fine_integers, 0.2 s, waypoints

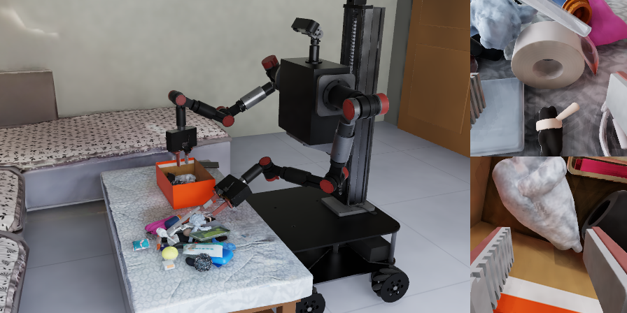R 486 -291 107, 1 0 -100, 92 38 1, 38. L 476 110 57, 86 18 -48, 20 -98 -1, 66. Camera 943 1677 869, -32 -88 -34, -94 34 0
48553,-29097,10712,17416,26117,109,3771,47633,11009,5695,-25990,-2599,-15384,6600

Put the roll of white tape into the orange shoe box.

48435,-29165,10534,17356,26175,45,3639,47706,11040,5691,-25993,-2610,-15393,6450
